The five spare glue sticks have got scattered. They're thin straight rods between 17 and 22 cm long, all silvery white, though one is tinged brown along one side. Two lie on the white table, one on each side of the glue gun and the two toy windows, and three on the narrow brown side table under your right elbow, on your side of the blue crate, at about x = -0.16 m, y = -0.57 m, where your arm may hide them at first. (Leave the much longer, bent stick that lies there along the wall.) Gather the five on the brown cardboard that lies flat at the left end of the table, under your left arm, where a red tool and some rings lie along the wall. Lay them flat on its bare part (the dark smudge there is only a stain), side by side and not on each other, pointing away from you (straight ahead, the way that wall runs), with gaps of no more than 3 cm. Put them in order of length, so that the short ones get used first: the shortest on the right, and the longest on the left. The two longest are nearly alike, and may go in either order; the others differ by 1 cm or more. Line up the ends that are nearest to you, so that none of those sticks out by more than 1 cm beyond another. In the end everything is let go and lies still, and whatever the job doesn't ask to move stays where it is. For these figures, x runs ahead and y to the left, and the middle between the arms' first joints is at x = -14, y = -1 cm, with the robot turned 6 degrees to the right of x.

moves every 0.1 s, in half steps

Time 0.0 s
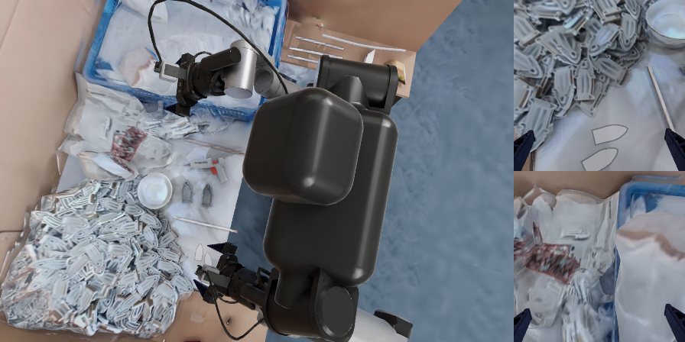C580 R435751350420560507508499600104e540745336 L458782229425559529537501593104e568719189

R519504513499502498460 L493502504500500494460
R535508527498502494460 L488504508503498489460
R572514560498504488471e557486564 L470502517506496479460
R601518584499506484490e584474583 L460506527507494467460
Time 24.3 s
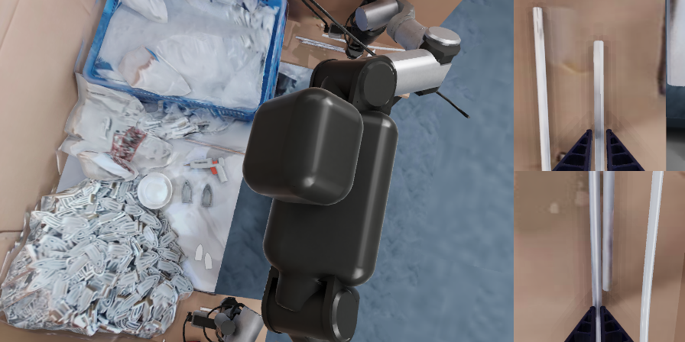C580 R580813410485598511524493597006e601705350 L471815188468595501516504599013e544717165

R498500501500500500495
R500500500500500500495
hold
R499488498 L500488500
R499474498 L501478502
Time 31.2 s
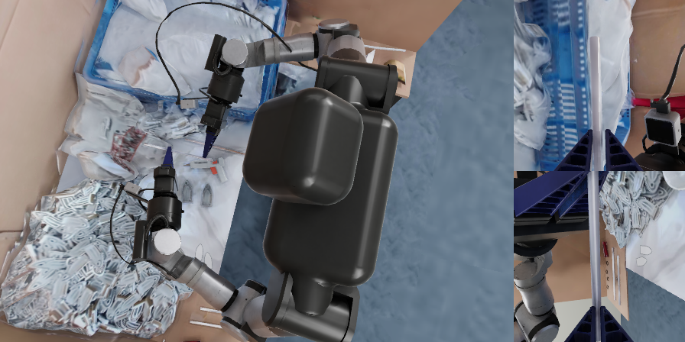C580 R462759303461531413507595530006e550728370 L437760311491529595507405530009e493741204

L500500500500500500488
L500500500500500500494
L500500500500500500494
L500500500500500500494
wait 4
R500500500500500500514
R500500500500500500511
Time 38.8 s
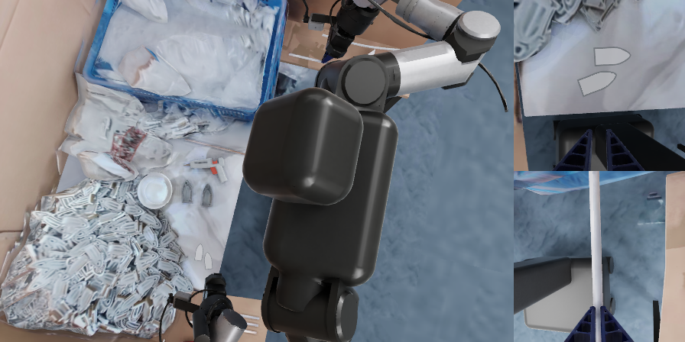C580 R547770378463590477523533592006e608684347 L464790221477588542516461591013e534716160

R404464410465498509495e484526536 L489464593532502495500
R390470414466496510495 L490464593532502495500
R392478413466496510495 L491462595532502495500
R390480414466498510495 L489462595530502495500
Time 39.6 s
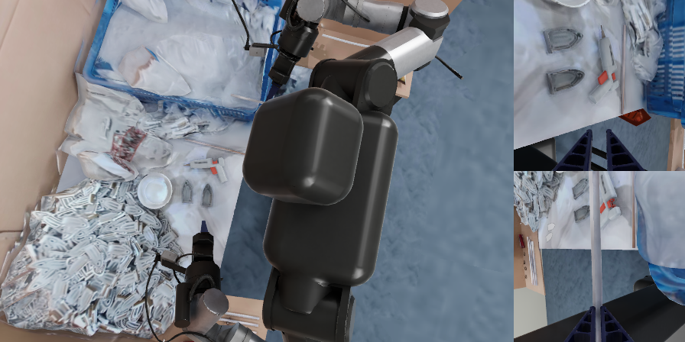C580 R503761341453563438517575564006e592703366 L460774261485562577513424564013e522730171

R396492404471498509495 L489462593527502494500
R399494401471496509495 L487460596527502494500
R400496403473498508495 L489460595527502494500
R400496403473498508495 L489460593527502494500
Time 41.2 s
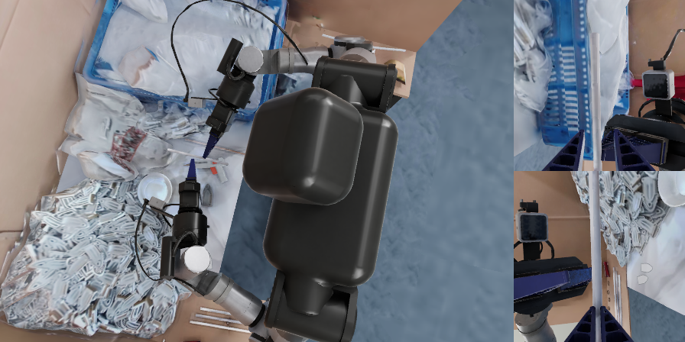C580 R461759303449529419507595530006e559733362 L454758302491529595507405530025e510743195

L496512535
L498510528
L499506517
L500504506e490496495
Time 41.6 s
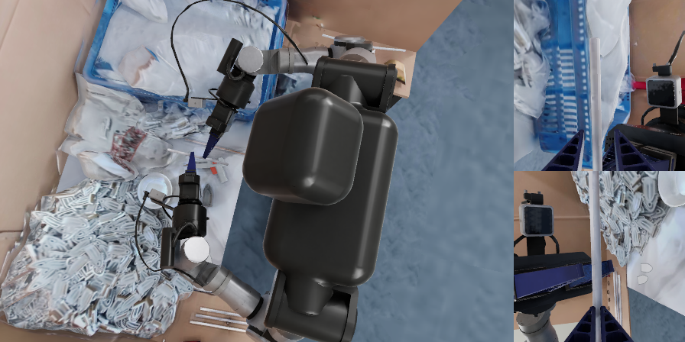C580 R461759303449529419507595530006e559733362 L454759306491529595507405529025e508744198

Le491496490
hold
hold
L500500500499500498474
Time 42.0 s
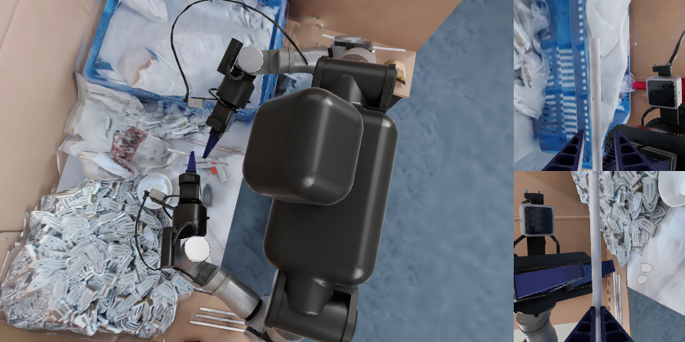C580 R461759303449529419507595530006e559733362 L454760306491529595507405530019e507743197

L500500500499500498474
L500500500500500500488
L501498502500500500494
L502498501500500500494
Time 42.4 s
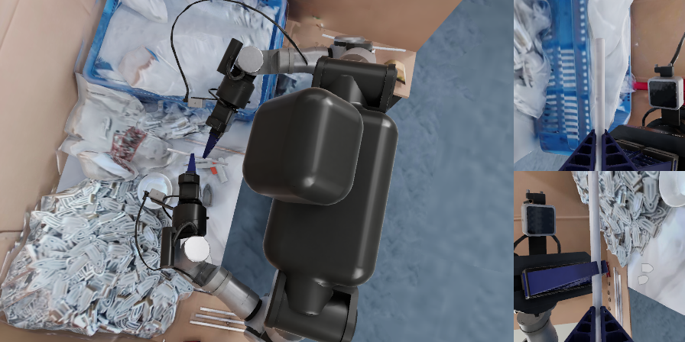C580 R461759303449529419507595530006e559733362 L453760306491529595507405530007e507743197

L502498501500500500494
hold
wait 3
R500500500502500499516 L500498500
R501500502502500499516
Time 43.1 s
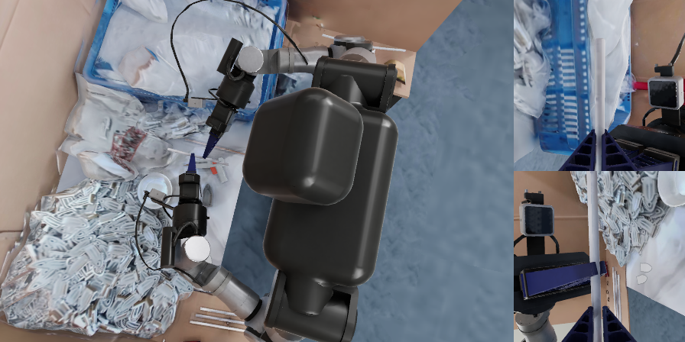C580 R461759303449530420507595531014e559732362 L454759306491529595507405530007e507743196

R508496512500500500512 L502494479
R516490524 L501494454
R520504544515500495500 L507514406483498505494
R523520554531500493500 L514532373471496507494
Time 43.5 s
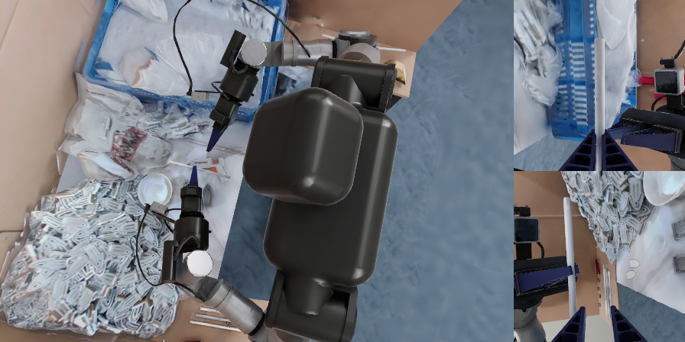C580 R465761309450537422510592538021e561729366 L456760293490535593508407536007e511740187

R512530538539500492500 L519550363462496507494
R502540520541502490500 L520564366457496509494
R498540509539500490500 L523566368455496509494
R498542507539498492500 L523564370457496509494
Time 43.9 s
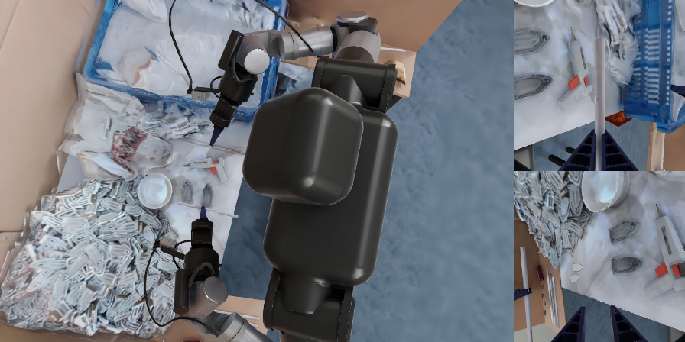C580 R465770315452563439517575564021e559724372 L461772266485561578512423563007e520730171

R496542507541498492500 L523564368457496509494
R498542507541498490500 L525566367457496509494
R495540506539498490500e450518492 L527564367455496509494
R495540506539498490500e445524483 L527564367454498508494
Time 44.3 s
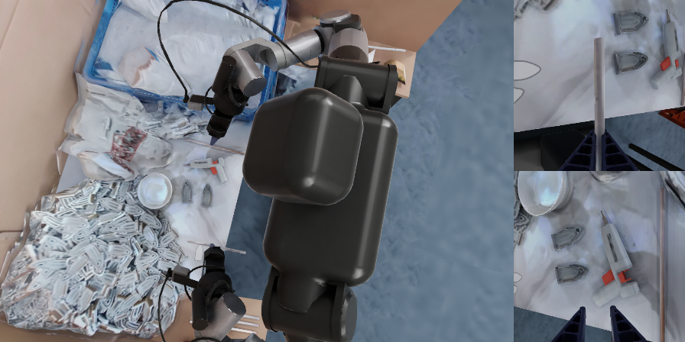C580 R465781319458583462523550584021e549725373 L466786239478581554515448584006e531720163

R495540506539498490500 L527562369456498507494
R495542506539498490500 L527562367454498508494
R495544506541500490500 L530562365454498508494
R496544507541500490500 L531562367456498507494
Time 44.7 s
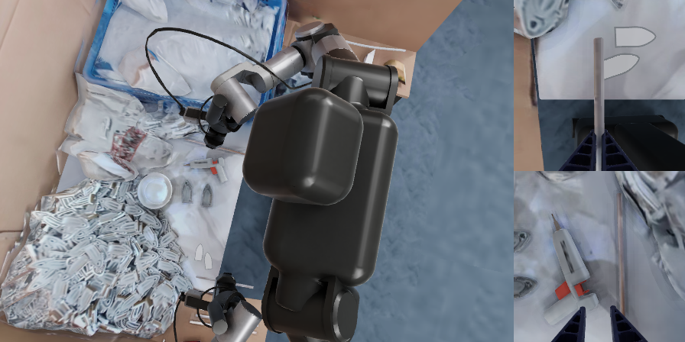C580 R463790322465593490526520594021e537730367 L471798212472593525517479596006e540713161

R497538505535498491500 L530556384461498503494
R497534505529500491500 L527548402465500502494
R499522502519500494500 L519532432476500503494
R500512500511500497500 L514520458487498500494
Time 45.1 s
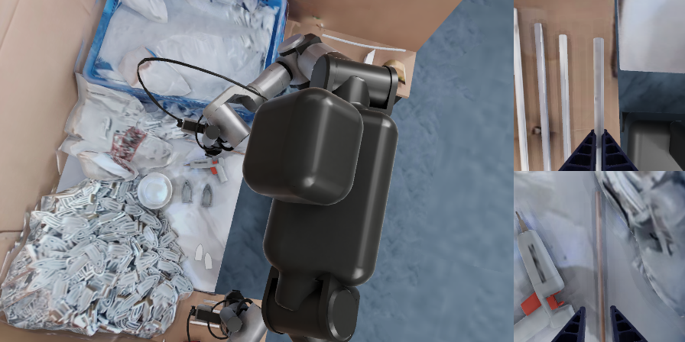C580 R463796323470595507526501597021e528733362 L475806195469595506516499599006e546712162

R500506500 L506510477494500500494
Re493494506 L503504489
Re497494509 L502502493
L502502493
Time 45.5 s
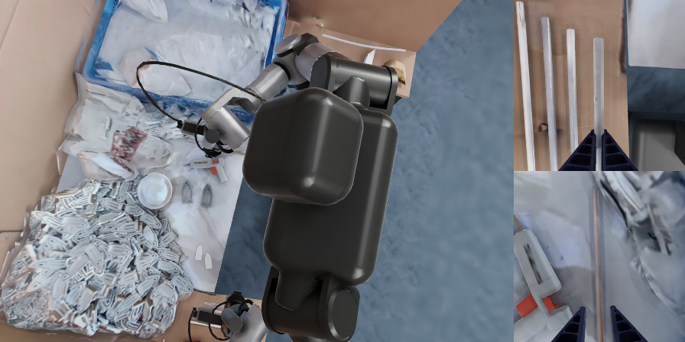C580 R463797323471595509526499597021e527733361 L475807194469595504516501599006e547712163

L502502493
L500502494
L500502494
L499500496
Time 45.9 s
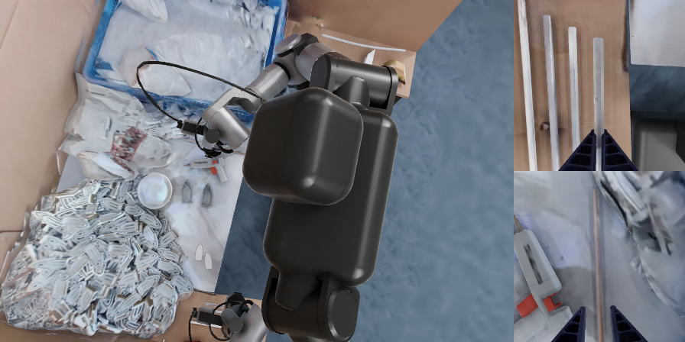C580 R463797323471595509526499596021e527733361 L476807193469595504516501599006e547712163

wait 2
R498516501 L499506498
R499532502 L499514498
R501556504 L498524501
R501572504 L499528502
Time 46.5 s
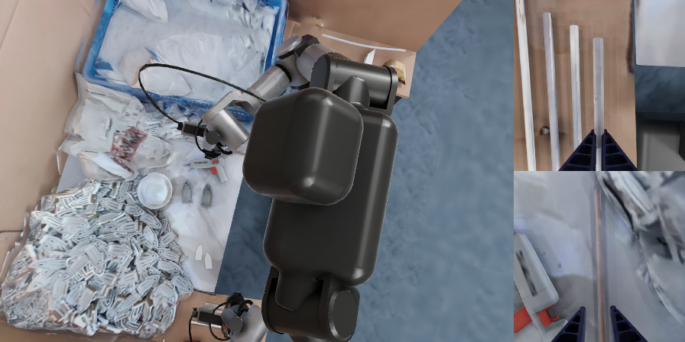C580 R462805323469595508526500596021e528733360 L475811192469595504516502599006e547713164

R503564503 L501524502
R503548503 L501520502
R502530501 L499514502
R505522503 L499508502
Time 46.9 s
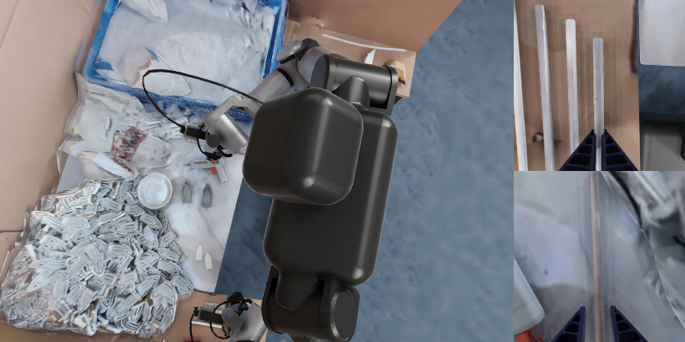C580 R462813324470595509526500596021e529735359 L475814192469595503516502599006e546715165

R502514499 L499506502
R502510499 L501504502
R502506499
R502504501
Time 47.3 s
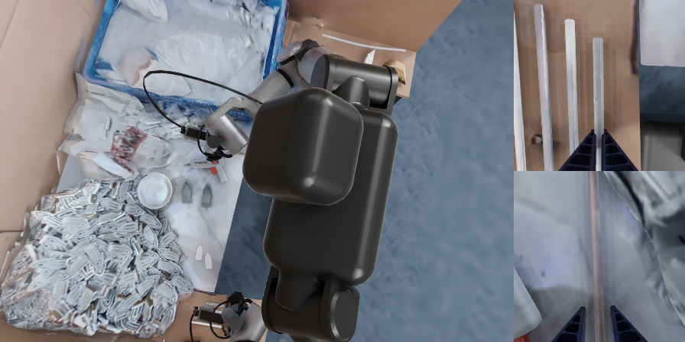C580 R462815324470595509526500596021e529735358 L475815192469595504516502599006e546716165

hold
hold
R502502499500498500479 L501502502500500500514
R500502500500498500479 L501500502500500500507
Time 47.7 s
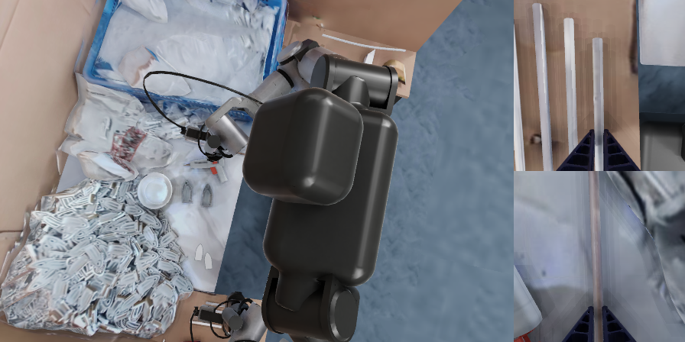C580 R462815324470595508526500597008e529735358 L476815192469595504516502599012e546716165

R501500502500500500492
R501500502500500500495
R500500500500500500495
R500500500500500500495
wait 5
R500486500 L499480502
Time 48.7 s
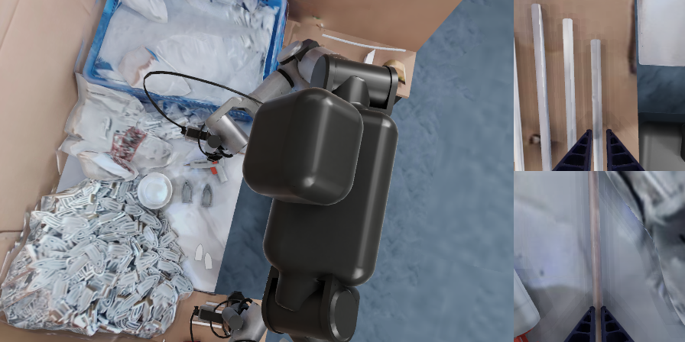C580 R463815324470595508526499597007e529735359 L475814193469595504516501599013e546715164

R500472500 L499460502
R496442495490500503495 L490436536514500498500
R495418491483500505495 L483422570526502496500
R494412487476500509495 L470426593534504496500
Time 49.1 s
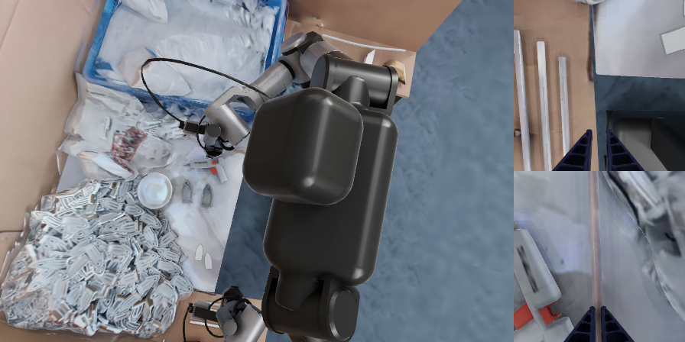C580 R463802322469595500526509596007e531732363 L474801204473595517517487598013e543712161

R496416478467500510495 L465440607542502494500
R496426478464500511495 L462444610543502496500
R494434481462500512495e552484526 L463446607541502496500
R497442482462500512495e556488519 L466446608540502494500
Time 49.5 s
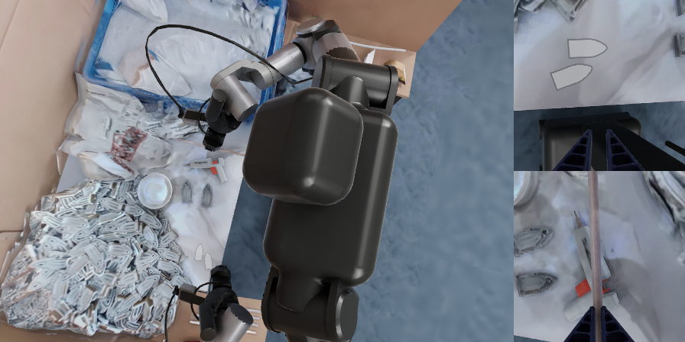C580 R462787317462589473523537590007e540728370 L467789228478586547516456588013e534715160

R495446483462502512495 L468448610540502494500
R497452482461502510495 L471450613540502494500
R497456482463500509495 L473450613538502493500
R498460486463502509495 L474448614538502493500
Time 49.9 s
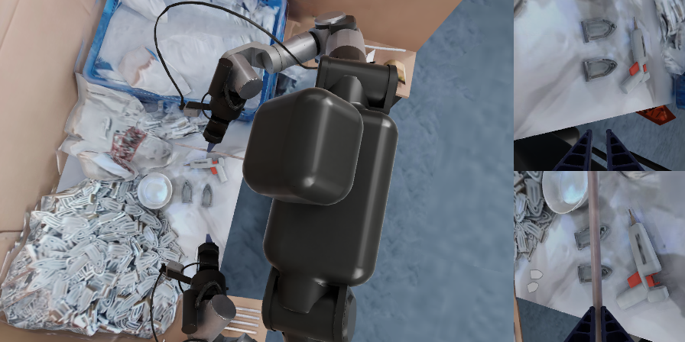C580 R462777311456574449519563575007e549725373 L462778252483569570514431571013e524724165

R497460484463502509495 L476448616538502493500
R498460486463502509495 L478450615536502493500
R497458484461502510495 L481450617534502494500
R497460484461502510495 L481450617533502492500
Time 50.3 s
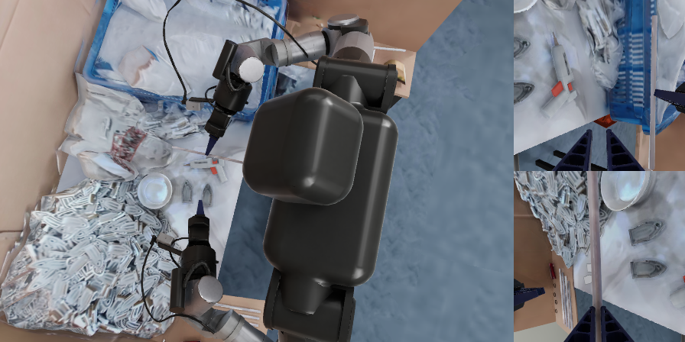C580 R462767306452552430513583554007e556726371 L458767276487550586511415551013e516734176

R497460484463502509495 L483450618533502492500
R496466487469502507495 L484458601529502493500
R497472489473502506495 L488466585525502494500
R498482494480500504495 L490478555516500497500
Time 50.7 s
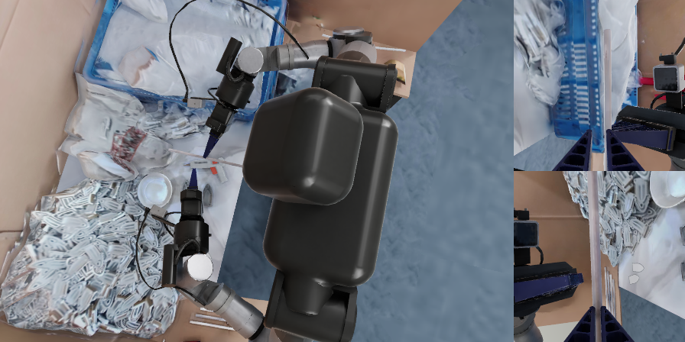C580 R462760303449533420508594534007e559730366 L455758296490532594508406533013e510740188

R499490498488500502495 L496488535510500497500
R498496499 L496496516
L499500504
hold
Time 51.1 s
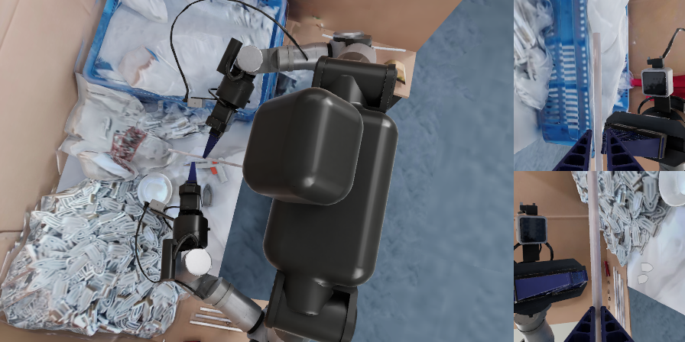C580 R461759303449529419507595530007e559731364 L455757299491529595507405530013e509742191

hold
L498504509500500500512
L497506518500500500512
L496508528500500500507
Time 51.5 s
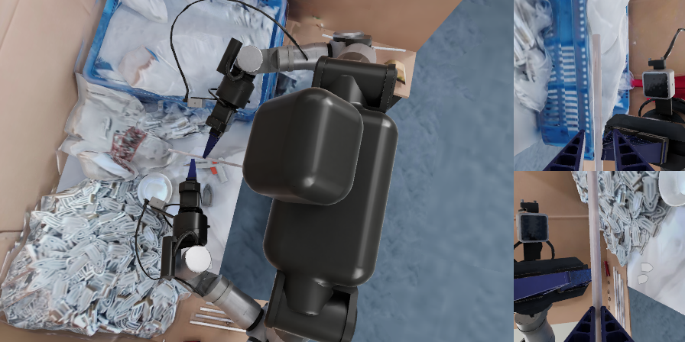C580 R461759303449529419507595530007e559731364 L454758302491529595507405530024e508742192

L495512533
L497508526
L498506515
L498504507
